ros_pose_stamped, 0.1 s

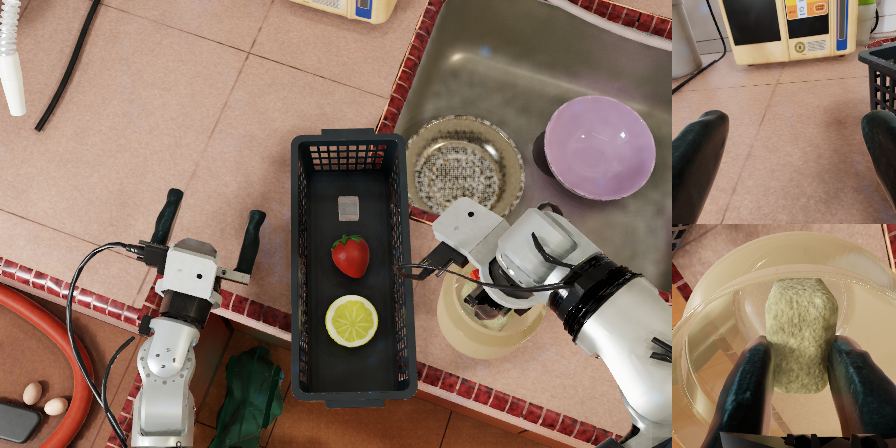R 283 -160 80, 1 3 -100, 71 -71 -1, 25. L 377 143 72, 98 -20 -4, -21 -97 -15, 73. Camera 76 5 922, 32 1 -95, 2 -100 0
right_pose: {position: {x: 0.2825, y: -0.1601, z: 0.0800}, orientation: {x: -0.924, y: -0.382, z: -0.008, w: 0.010}}
right_gripper: {position: 0.0250}
left_pose: {position: {x: 0.3774, y: 0.1434, z: 0.0721}, orientation: {x: 0.711, y: -0.128, z: 0.691, w: 0.017}}
left_gripper: {position: 0.0728}

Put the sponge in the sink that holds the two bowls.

right_pose: {position: {x: 0.2831, y: -0.1620, z: 0.1423}, orientation: {x: -0.925, y: -0.380, z: -0.007, w: 0.008}}
right_gripper: {position: 0.0161}
left_pose: {position: {x: 0.3775, y: 0.1434, z: 0.0722}, orientation: {x: 0.711, y: -0.128, z: 0.691, w: 0.017}}
